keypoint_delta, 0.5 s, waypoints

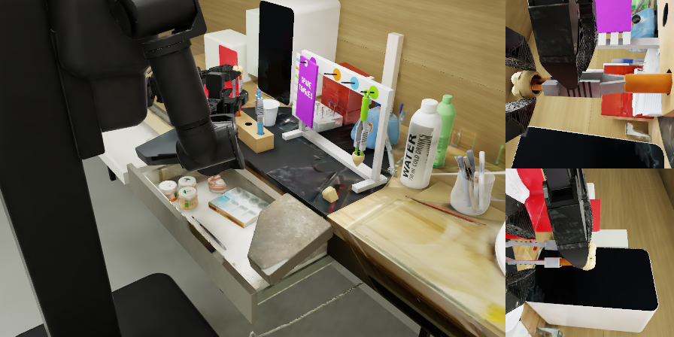R -58 599 1469, 28 2 96, 96 -1 -28, 37. L -55 533 1484, 97 -12 20, -19 4 98, 33. Camera 737, -1 52 85, 100 1 0

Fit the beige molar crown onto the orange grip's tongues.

R499498501495498502504498499 L500502501497503514503500486
